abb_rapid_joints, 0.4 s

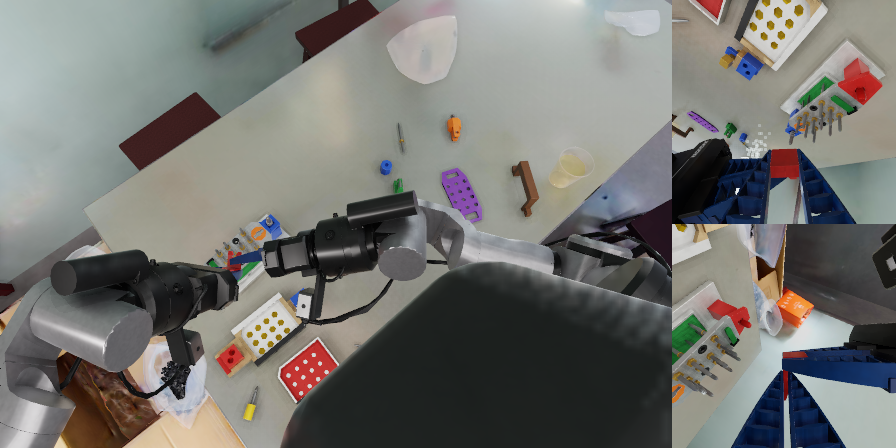R joints -8 -35 25 -114 -58 32 127, 403 -10 190, 56 73 -38, -8 50 86, 4. L joints -59 49 -53 -102 80 63 -99, 395 12 189, 8 -50 -86, 76 59 -27, 23. Camera 142 -1 886, 28 -23 -93, -64 -76 0
T_ROB_R: MoveAbsJ [-7.9,-34.5,25.3,-114.2,-57.6,32.2,126.9], vmax, fine, tool0;
T_ROB_R: g_MoveTo 3.5;
T_ROB_L: MoveAbsJ [-59.0,48.6,-52.9,-102.0,79.8,62.6,-99.3], vmax, fine, tool0;
T_ROB_L: g_MoveTo 23.4;

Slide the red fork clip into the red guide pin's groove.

T_ROB_R: MoveAbsJ [-7.9,-34.5,25.3,-114.2,-57.7,32.2,126.9], vmax, fine, tool0;
T_ROB_R: g_MoveTo 18.5;
T_ROB_L: MoveAbsJ [-59.0,48.7,-52.8,-102.2,79.7,62.6,-99.3], vmax, fine, tool0;
T_ROB_L: g_MoveTo 10.9;
